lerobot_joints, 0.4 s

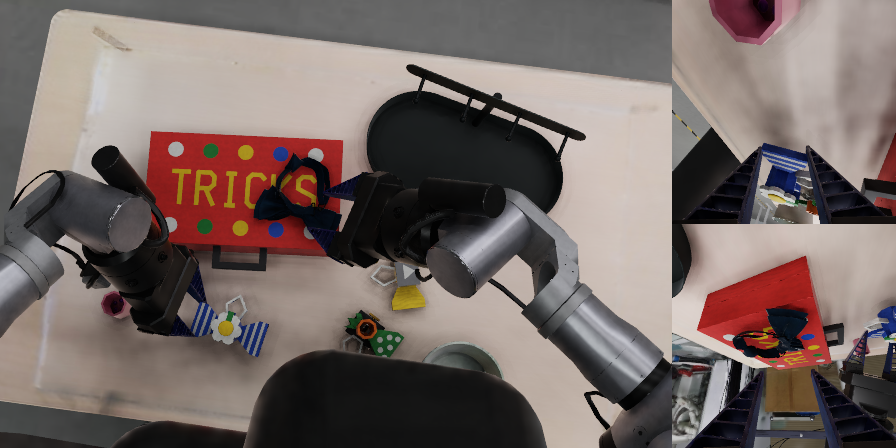R joints -35 -30 50 -90 -58 45 58, 350 56 137, 16 60 -78, -97 26 0, 51. L joints -21 46 -41 -81 74 75 -12, 196 218 44, -32 -28 -90, 94 -16 -29, 47. Camera 137 10 1222, 18 2 -98, 14 -99 0
{"right_j1.pos": -35.4, "right_j2.pos": -29.6, "right_j3.pos": 49.7, "right_j4.pos": -89.6, "right_j5.pos": -58.1, "right_j6.pos": 45.5, "right_j7.pos": 58.2, "right_grip.pos": 49, "left_j1.pos": -21.3, "left_j2.pos": 46.2, "left_j3.pos": -40.5, "left_j4.pos": -80.7, "left_j5.pos": 74.0, "left_j6.pos": 74.9, "left_j7.pos": -12.3, "left_grip.pos": 46}

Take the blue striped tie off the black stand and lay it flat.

{"right_j1.pos": -35.4, "right_j2.pos": -29.6, "right_j3.pos": 49.8, "right_j4.pos": -89.6, "right_j5.pos": -58.1, "right_j6.pos": 45.5, "right_j7.pos": 58.2, "right_grip.pos": 49, "left_j1.pos": -21.9, "left_j2.pos": 45.0, "left_j3.pos": -41.2, "left_j4.pos": -78.6, "left_j5.pos": 73.3, "left_j6.pos": 74.7, "left_j7.pos": -12.7, "left_grip.pos": 2}
